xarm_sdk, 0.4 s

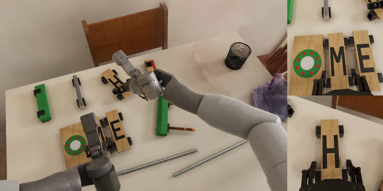R 647 -69 42, 62 25 -74, 38 -93 0, 66. L 425 79 70, 66 1 -75, 3 -100 0, 54. Camera 121 20 811, 50 -18 -85, -33 -94 0
right.set_servo_cartesian([646.9, -68.8, 41.8, 180.0, -42.1, 22.2])
right.set_gripper_position(775)
left.set_servo_cartesian([425.5, 79.3, 70.3, 179.8, -41.6, 1.6])
left.set_gripper_position(637)

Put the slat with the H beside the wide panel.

right.set_servo_cartesian([649.5, -66.2, 35.6, 179.9, -42.1, 22.4])
right.set_gripper_position(774)
left.set_servo_cartesian([425.5, 79.2, 70.2, 179.7, -41.6, 1.6])
